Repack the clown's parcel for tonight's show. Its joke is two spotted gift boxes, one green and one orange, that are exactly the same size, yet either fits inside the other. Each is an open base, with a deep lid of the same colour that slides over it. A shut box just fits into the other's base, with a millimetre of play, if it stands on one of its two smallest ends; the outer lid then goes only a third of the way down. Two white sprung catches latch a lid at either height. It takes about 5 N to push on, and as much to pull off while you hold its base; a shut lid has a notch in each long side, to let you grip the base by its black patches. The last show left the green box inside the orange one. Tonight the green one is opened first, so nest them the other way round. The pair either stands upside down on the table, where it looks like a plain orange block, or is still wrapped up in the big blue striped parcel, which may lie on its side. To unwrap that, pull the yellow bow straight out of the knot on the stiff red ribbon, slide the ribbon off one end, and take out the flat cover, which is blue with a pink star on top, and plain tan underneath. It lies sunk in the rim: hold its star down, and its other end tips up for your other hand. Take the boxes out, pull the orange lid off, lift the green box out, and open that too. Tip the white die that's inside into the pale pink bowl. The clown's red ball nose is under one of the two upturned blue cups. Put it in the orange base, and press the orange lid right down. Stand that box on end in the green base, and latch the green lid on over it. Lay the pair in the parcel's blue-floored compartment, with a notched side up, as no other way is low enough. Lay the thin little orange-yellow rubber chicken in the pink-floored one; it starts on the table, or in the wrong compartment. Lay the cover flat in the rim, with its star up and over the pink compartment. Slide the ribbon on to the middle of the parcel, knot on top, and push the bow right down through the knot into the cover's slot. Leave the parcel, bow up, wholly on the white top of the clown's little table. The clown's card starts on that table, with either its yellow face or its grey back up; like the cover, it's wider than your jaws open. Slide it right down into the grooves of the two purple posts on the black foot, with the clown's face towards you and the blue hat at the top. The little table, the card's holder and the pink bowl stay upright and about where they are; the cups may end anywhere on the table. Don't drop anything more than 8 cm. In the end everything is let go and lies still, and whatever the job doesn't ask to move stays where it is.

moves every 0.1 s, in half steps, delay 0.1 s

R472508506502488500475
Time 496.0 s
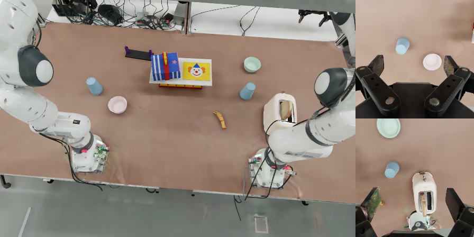C566 R663671449504600501597496475085e642628334 L393674463498600499599502486085e378626348

R443516512504476502475
R421522518504468502476
R405528519506462502491
R401528516506460504500
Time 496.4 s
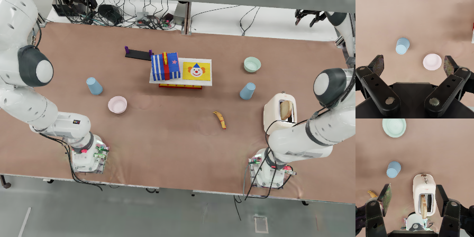C566 R656673451504600502599496484060e641628334 L393674463498600499599502486085e378626348

R403528513506460504500
R405528511506462504500
R404528509508464505500
R404530509508466505500
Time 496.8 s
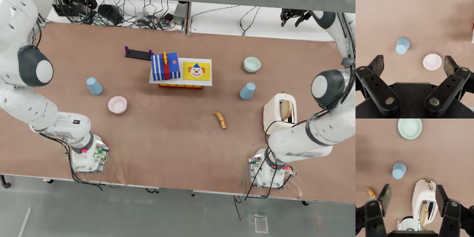C566 R642678455504600505600496503060e639628334 L393674463498600499599502486085e378626348

R426524502506474506500
R426526502506476506500
R424528502506478506500
R416534504506478506500
